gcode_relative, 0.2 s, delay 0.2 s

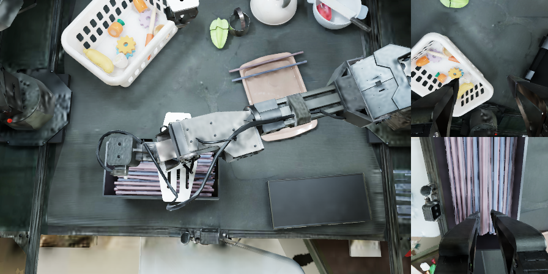R -171 65 188, -3 16 -99, 100 -1 -3, 13. L 116 65 280, 1 0 -100, -96 -27 -1, 61. Camera -250 -8 838, 21 3 -98, 1 -100 -3

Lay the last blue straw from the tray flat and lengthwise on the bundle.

T1 G91 G1 X19.2 Y-17.4 Z-1.9 A0.1 B-0.2 C0.9 S12.1
T2 G91 G1 X0.0 Y0.0 Z0.0 A0.0 B0.0 C0.0 S61.3
